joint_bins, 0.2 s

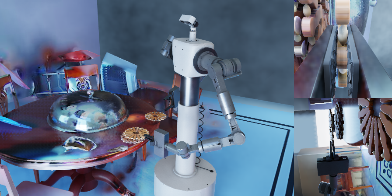R joints 30 -93 -89 -96 136 49 -65, 99 -203 76, 85 48 -20, -17 -10 -98, 93. L joints -80 -61 119 -94 -136 39 31, 418 203 45, 44 -90 0, 0 0 100, 6. Camera 948 1676 882, -32 -88 -34, -94 34 0

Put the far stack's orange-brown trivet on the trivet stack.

128 128 128 128 128 127 129 255 128 128 128 128 128 128 128 0
